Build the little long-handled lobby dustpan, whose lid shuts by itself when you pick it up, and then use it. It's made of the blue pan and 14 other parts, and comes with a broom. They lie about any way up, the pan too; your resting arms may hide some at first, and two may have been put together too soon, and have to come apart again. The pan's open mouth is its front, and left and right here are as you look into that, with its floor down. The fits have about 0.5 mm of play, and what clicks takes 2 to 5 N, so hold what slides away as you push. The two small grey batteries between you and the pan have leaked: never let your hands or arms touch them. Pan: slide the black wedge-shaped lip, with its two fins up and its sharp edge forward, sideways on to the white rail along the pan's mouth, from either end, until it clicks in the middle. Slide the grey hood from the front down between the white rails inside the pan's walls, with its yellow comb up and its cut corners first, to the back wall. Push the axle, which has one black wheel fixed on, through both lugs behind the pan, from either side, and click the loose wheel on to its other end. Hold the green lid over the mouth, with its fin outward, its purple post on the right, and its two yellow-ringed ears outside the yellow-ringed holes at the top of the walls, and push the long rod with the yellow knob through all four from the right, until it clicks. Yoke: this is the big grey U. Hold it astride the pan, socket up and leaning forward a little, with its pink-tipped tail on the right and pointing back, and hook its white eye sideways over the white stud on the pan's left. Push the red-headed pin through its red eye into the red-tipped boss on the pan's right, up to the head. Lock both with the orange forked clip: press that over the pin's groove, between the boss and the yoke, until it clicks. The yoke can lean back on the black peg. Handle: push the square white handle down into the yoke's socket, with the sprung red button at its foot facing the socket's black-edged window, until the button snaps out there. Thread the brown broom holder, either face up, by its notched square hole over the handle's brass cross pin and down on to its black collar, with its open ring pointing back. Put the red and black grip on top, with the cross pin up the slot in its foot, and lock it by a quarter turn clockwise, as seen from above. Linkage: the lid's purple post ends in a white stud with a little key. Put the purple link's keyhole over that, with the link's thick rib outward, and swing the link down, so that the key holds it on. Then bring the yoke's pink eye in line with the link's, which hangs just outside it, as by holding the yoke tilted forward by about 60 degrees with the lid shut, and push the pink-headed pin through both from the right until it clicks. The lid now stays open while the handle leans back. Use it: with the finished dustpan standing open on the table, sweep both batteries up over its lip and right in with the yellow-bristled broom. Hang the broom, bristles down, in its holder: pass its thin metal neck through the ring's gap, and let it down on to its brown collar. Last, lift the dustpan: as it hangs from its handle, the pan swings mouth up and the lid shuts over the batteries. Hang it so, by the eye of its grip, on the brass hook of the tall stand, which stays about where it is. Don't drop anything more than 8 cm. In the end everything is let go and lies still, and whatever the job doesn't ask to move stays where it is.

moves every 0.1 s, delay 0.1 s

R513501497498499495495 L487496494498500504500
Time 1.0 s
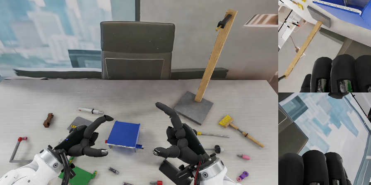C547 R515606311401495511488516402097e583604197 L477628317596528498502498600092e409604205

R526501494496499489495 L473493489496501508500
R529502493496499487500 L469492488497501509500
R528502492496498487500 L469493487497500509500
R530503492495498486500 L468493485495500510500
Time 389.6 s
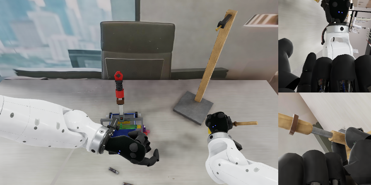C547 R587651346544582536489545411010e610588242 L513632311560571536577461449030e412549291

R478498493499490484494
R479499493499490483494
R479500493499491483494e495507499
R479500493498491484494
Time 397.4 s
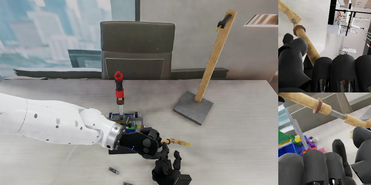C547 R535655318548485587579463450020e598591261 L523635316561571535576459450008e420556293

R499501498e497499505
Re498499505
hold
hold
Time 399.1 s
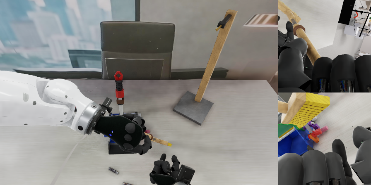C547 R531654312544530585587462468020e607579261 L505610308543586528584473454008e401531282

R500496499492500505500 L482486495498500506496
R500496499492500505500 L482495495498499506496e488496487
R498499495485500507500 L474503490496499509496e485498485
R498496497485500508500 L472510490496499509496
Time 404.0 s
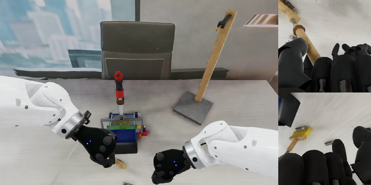C547 R524653299500600500600500499021e613567261 L478634307506599513590500457008e399535281

L504499506
L503499504
L502499502
hold
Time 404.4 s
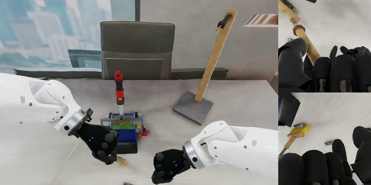C547 R524653299500600500600500499021e613567261 L479634309506599513590500457008e400535282

L501499500
L501498499
L501498500
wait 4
L505500500500491500496
L509500501500483499496
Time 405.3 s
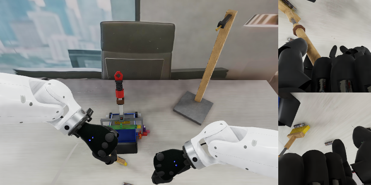C547 R524653299500600500600500499021e613567261 L480633309506599513592500460008e400535282

L510499498500481499496
L509500498500481500496
L510500498500481500496
L510500498500481500496
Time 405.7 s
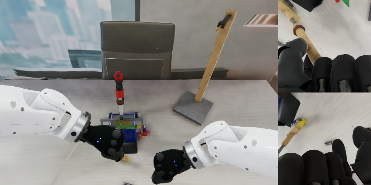C547 R524653299500600500600500499021e613567261 L484633311502599515599500487008e395537278

L507501501503488499496e491512492
L504502505507495499496e493511494
L502503505510498499496
L501503501511500500496
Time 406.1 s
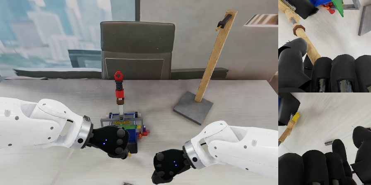C547 R524653299500600500600500499021e613567261 L486634313500597523600499502008e392540276

L499502503507500500496
L499500508
L499498513
L500497514
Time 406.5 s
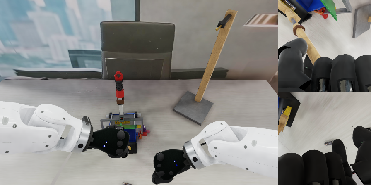C547 R524653299500600500600500499021e613567261 L486634315500595531600499502008e392540275

L500497514499500500496
L500497514498500500496
L500498515
L500500515502499500496
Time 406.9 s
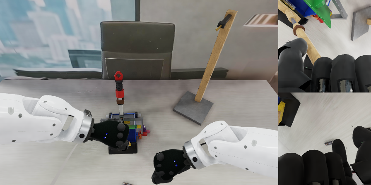C547 R524653299500600500600500499021e613567261 L486633320501596529600499502008e393540277

L499505511507499500496e499508500
L499511507510500501496e497512498
L500506496505500500496
L501499489502500500496
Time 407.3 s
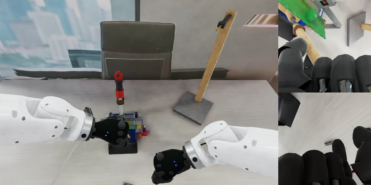C547 R524653299500600500600500499021e613567261 L486635324500593537600500502008e393542277

L500490485497500500496
L500485481492500499496
L500481479489500499496
L501480478487500500496
